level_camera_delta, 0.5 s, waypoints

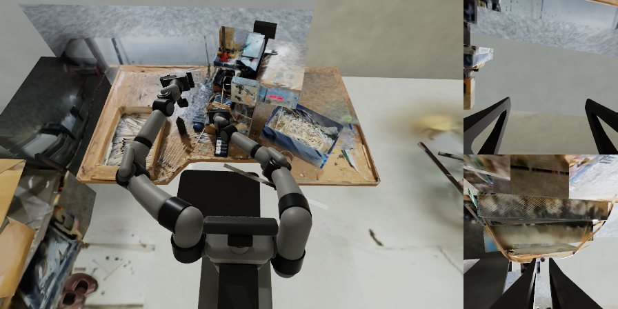R -63 954 842, 3 42 91, -100 0 3, 14. L -239 742 860, -3 25 97, -99 14 -7, 89. Camera 1192, 0 86 52, 100 1 0

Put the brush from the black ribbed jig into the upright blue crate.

R501501500500500500486 L499500501500500500501
